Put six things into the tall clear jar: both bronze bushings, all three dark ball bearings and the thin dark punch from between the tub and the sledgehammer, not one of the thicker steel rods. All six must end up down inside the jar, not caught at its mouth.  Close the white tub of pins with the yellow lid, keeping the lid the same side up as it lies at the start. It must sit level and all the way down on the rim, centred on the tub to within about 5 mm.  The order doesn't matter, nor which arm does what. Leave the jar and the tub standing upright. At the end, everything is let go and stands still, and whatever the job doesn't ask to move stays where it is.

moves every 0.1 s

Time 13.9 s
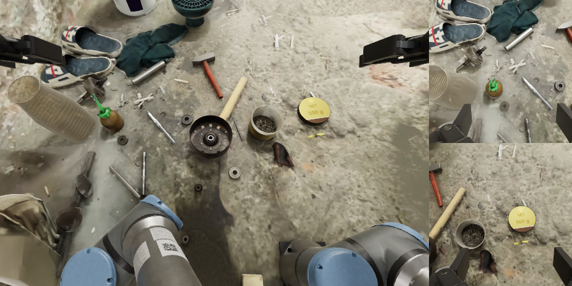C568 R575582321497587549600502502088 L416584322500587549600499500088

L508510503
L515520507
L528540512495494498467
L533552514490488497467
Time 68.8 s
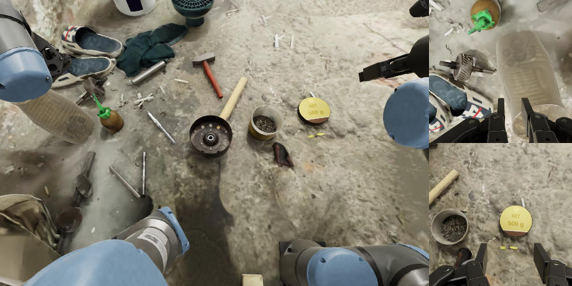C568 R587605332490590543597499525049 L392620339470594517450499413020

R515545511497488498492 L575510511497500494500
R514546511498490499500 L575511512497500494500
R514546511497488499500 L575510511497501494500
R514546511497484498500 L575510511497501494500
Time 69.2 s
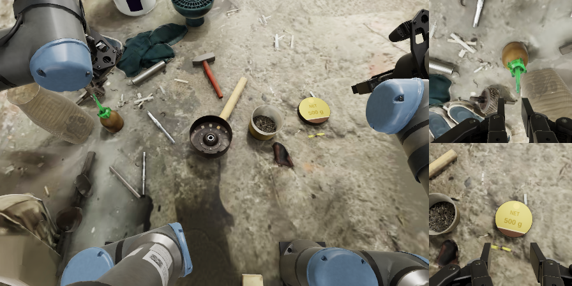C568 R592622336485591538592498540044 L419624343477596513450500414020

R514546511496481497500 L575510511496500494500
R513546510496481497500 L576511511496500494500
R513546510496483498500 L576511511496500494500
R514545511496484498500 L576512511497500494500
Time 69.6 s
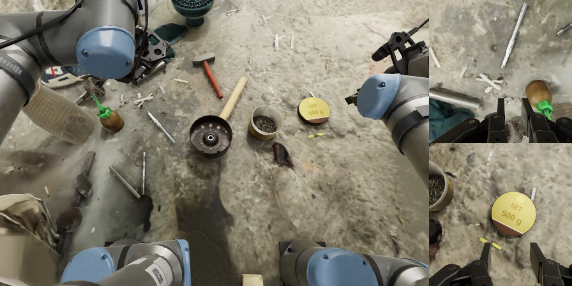C568 R597639340481594530580498560044 L447628347484598509450499414020

R514545512497485498500 L575512511497500494500
R514545512497485498500 L575514511497500494500
R514545511497485498500 L575515511496500494525
R514545511497485498500 L575517511496500494525
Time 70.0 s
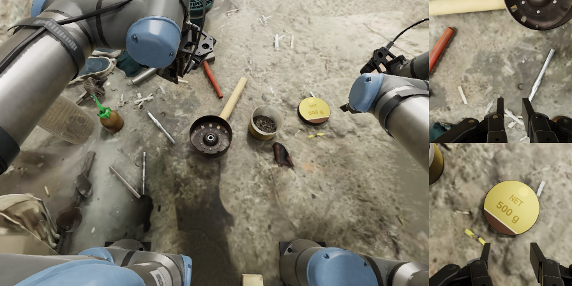C568 R602655344478595522567498574044 L474632351492600504450500414028

R514545511497485498500 L575519510496500494523
R514545512497486498500 L574521510496500494510
R512538510497488498500 L574522510496500494500
R511532508498490498500 L573523510496500494500
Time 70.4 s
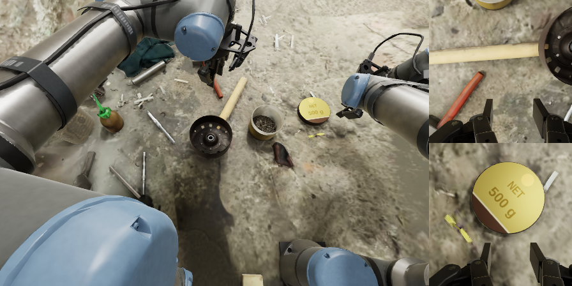C568 R606670347478596514553500585044 L501640355499600500450499414045

R506517504499494499500 L573525510497500493500
R503507502 L572526510497500493500
L572527510496500494500
L572528510496500494500
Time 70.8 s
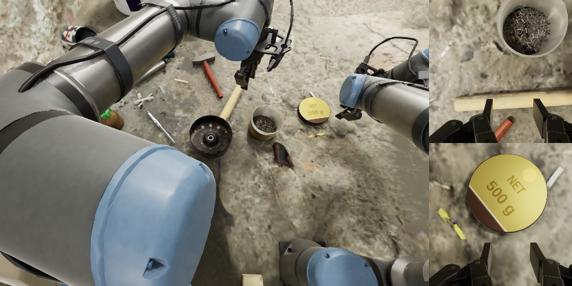C568 R607674348478597513550500587044 L527649359507600495450500414045

L572529510496500494500
L572529509496500493500
L572529509496500493500
L571530509496500493500
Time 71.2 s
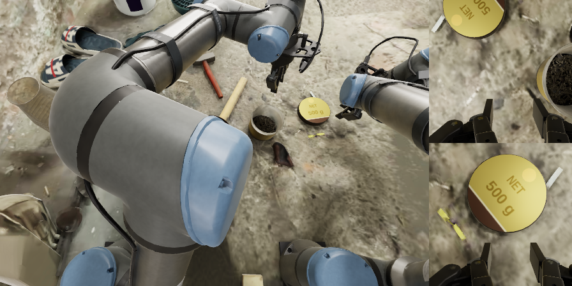C568 R607674348478597513550500587044 L553659363516598490450500413045

L567533509496500493500
L565535509496500494500
L547534506498500496500
L533531504
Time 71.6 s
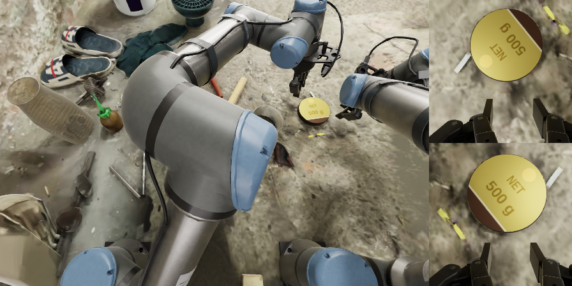C568 R607673348478597513550500587044 L573671366522597487450500413045

L514519501
L507508500
hold
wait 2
R499513501 L501514498
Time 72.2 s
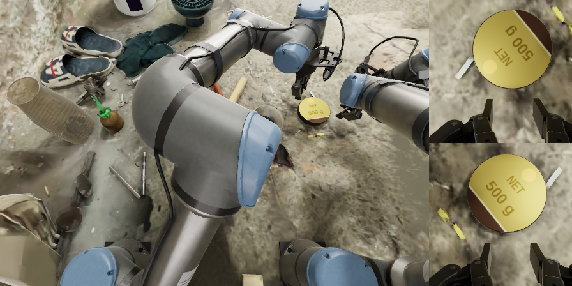C568 R607674348478597513550500587044 L576674366522597487450500413045

R498525501 L501527497
R497535500 L501537496
R496533500 L501536496
R497525500 L501526497
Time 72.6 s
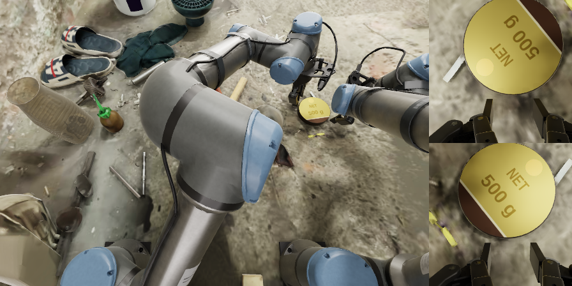C568 R607683349478597513550500587044 L576684365523597487450500413045

R498517500 L500518498
R497508500 L502508498
R495504501 L504505497
R494502502 L506502496
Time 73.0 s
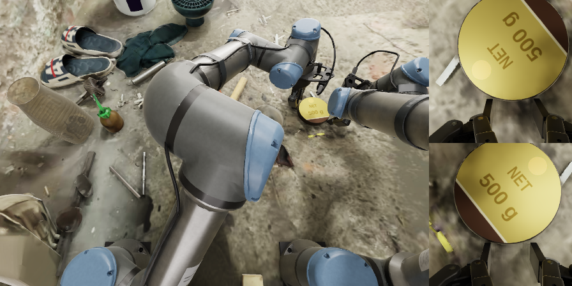C568 R606687349478597513550500587044 L577688365522597487450500413045

R494502502 L506501496
R495502502 L505502496
R495501502 L505502496
R495501501 L505502496
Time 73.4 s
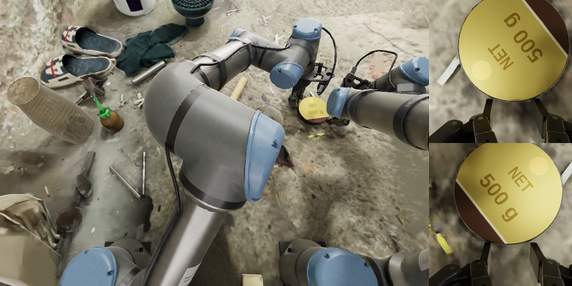C568 R605687349478597513550500586044 L577688365522597488450500413045

R495501501 L505502495
R495501501 L505502495
R496501501 L505502495
R496501501 L505502495
R496501501 L505502495
R491489500 L499490494
R485478498 L494478492
R479465497 L487465491
R477462497 L486460491
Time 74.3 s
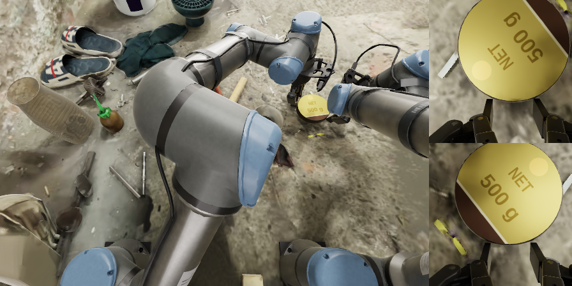C568 R601679348478597512550500586044 L573680363522597487450500413045

R474461496 L482460490
R471463495 L479462490
R465469494 L474467488
R462473493 L470472487
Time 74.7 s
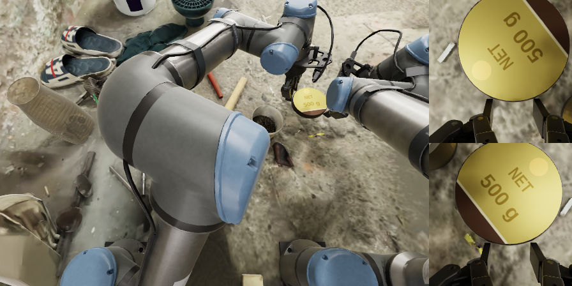C568 R592666346478597512550500586044 L563668361522597488450500413045

R457481491 L466480486
R456486490 L464484485
R453493490 L462492485
R453496491 L461494485
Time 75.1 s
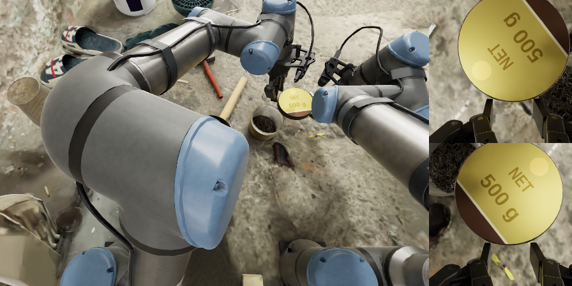C568 R577662341478597512550500586044 L549663357522597487450500413045

R458498492 L466497486
R462498493 L470498487
R477499497 L485499491
R487499500 L496499494
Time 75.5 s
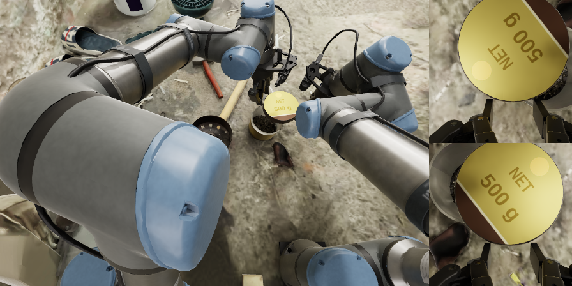C568 R566662338478597512550500586044 L538663354522597488450500413045

R497498502 L505498497
R497498502 L505499497
R497499502 L505499496
R497499502 L504499496
R497499502 L504499496
R497499502 L504499496
R488498495 L496498490
R480497489 L488497483
R472497484 L480497478
